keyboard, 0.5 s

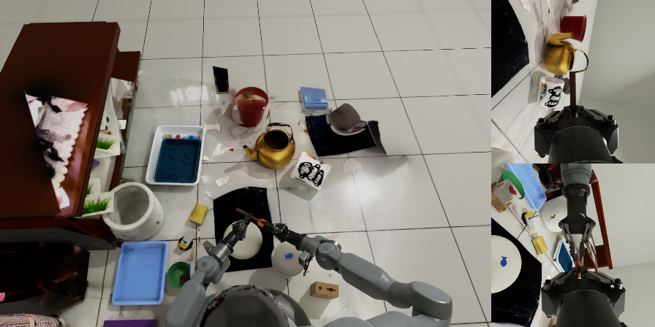R 69 1224 387, -82 25 52, -9 -94 32, 5. L 24 1241 424, 57 21 79, -9 -94 32, 12. Camera 1542, 0 88 48, 100 0 0

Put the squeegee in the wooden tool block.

R> d1 f1 x5 L> a1 s1 z24
